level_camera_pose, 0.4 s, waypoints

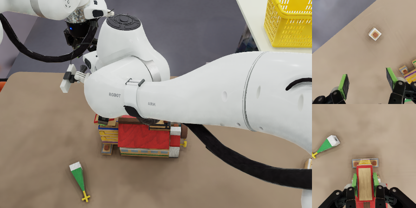R -156 628 449, -27 96 1, 5 1 100, 32. L -233 599 677, -1 100 0, 87 0 -49, 76. Camera 778, 0 78 62, 100 0 0
R461657362473596501505501600032 L442650419499600500587500451076

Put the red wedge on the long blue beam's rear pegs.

R463657362475597501505501600000 L442650419499600500587500451075
